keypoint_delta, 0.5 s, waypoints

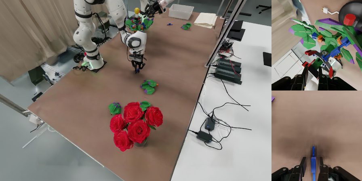R -11 852 877, -13 95 -29, -91 0 42, 32. L 66 555 1354, -86 50 -12, 46 63 -62, 24. Camera 866, -2 80 60, 100 3 0

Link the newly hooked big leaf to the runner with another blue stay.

R498498500497499502505500498 L500500500
